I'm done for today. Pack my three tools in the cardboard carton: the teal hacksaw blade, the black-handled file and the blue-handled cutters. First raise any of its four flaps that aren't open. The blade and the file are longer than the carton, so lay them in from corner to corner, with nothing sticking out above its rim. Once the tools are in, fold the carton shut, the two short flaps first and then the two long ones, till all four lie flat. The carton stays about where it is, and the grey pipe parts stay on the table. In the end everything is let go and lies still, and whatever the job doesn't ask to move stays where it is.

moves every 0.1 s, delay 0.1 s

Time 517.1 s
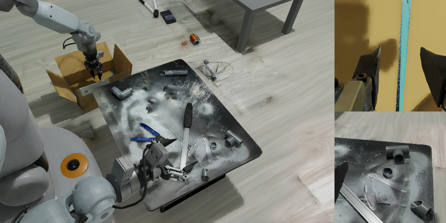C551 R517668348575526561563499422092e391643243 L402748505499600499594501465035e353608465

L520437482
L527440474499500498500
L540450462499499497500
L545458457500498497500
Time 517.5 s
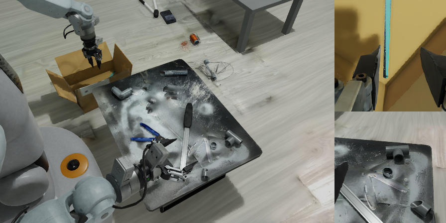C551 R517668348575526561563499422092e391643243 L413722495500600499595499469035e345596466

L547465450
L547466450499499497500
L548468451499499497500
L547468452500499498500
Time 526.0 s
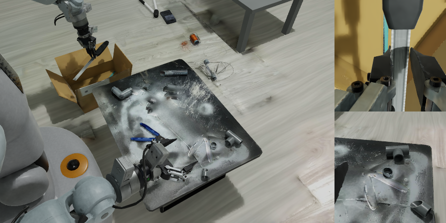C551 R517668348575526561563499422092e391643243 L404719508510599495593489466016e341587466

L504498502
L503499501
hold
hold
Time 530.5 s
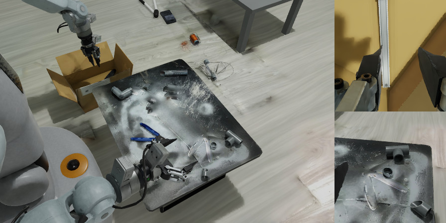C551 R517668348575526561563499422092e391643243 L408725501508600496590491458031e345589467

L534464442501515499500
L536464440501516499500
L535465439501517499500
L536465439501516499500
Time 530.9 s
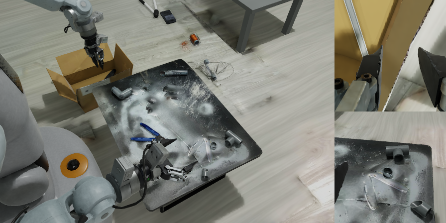C551 R517668348575526561563499422092e391643243 L422709476506600497577494437031e343585467

L535468438501516500500
L536470437501517500500
L535475436501518500500
L535479436501518499500
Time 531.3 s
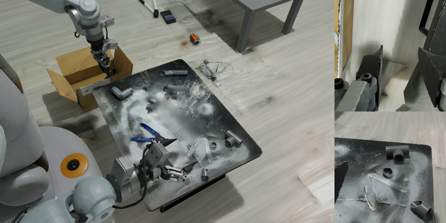C551 R517668348575526561563499422092e391643243 L436699451504600498560496420031e353587469

L535486435500518500500
L535490436501517500500e553516503
L535495436501517500500e559518499
L533499434500518501500
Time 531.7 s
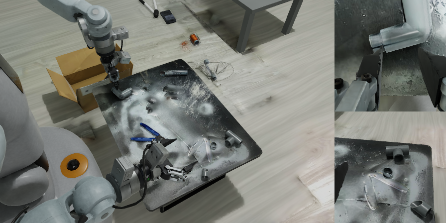C551 R517668348575526561563499422092e391643243 L449696429503600498540497409031e372590470

L533499436501518501500
L534500438501517501500
L534501438501516501500
L534503440501516501500e572499469
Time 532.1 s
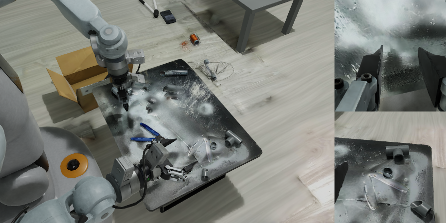C551 R517668348575526561563499422092e391643243 L465696398500600499513499401031e403595462

L530504447501515501500e564493467
L528504455501513501500
L521504466501510501500
L517503472501507500500
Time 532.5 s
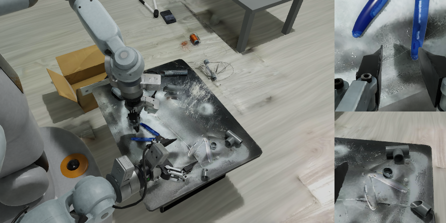C551 R517668348575526561563499422092e391643243 L474697382499600500495500400031e422594453

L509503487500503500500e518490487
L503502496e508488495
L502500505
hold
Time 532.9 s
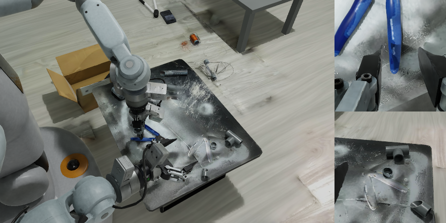C551 R517668348575526561563499422092e391643243 L477698378499600500493500400031e427594448

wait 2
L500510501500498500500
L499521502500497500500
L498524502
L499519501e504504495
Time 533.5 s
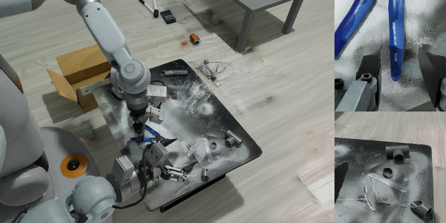C551 R517668348575526561563499422092e391643243 L476704379499600500495500400031e427595448

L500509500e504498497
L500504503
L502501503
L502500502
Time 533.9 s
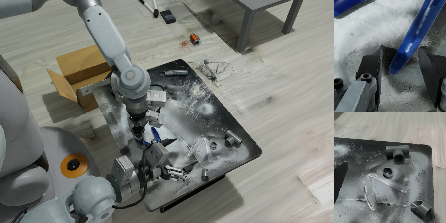C551 R517668348575526561563499422092e391643243 L476707378499600499495499400031e428596447

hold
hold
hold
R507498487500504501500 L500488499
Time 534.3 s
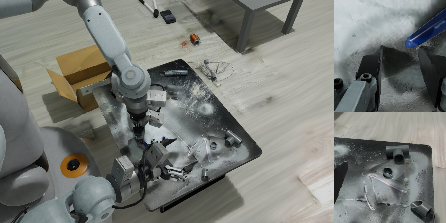C551 R517668348576526560562500422092e390643243 L476706379498600500495500400031e429594447

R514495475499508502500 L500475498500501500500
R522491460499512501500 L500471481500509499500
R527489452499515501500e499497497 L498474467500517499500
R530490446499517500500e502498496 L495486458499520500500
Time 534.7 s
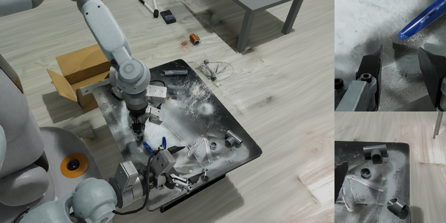C551 R527666331585529545547500412092e389643244 L476696370499600501480500402031e433590443

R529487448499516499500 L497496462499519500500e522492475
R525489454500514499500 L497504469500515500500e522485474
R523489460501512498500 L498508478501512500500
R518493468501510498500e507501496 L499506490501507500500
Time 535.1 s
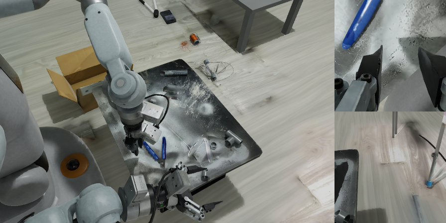C551 R537661313592527528529500404092e390644244 L475698358499600500460500408031e440585436

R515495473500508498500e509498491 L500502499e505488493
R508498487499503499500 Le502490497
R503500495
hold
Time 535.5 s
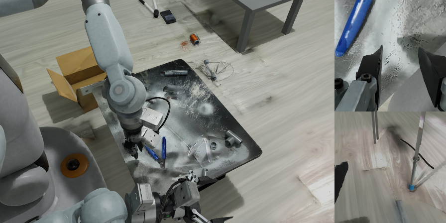C551 R540661309594526524525499403092e391644243 L475698359499600501459501409031e442581433

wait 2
L502497502498503500500
L504494505497507499500
L506493511498510497500
L504495511498511497500
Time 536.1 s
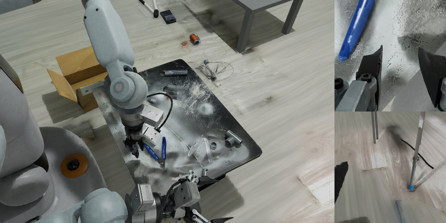C551 R540661308594526524525499403092e391644243 L477696360502600496450497414031e442573433

L504498511498512497500
L506499512498513497500
L505500513497513497500e494481504
L505500513497512496500
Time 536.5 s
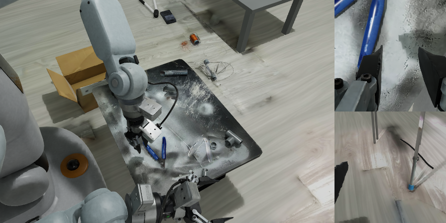C551 R540661308594526524525499403092e391644243 L480695363505599491436497423031e440565433

L505502513497512496500
L505502511497512496500e495486502
L505506511497512496500e498485497
L506509512498512496500
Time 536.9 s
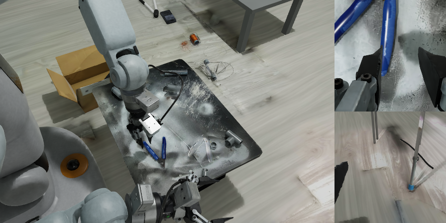C551 R540661308594526524525499403092e391644243 L483697368510598484421499439031e438561436

L502507508499506498500
L500503504
hold
hold
